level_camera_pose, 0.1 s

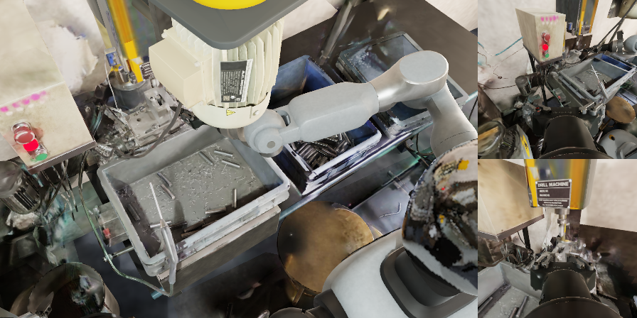R -166 836 701, -76 34 56, 59 0 81, 25. L -385 751 196, 4 60 80, 100 0 -4, 102. Camera 1031, 0 84 54, 100 0 0
R459709425424534556559500581025 L404688299504560580600500496102

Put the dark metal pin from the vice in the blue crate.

R455710428425534557561500579025
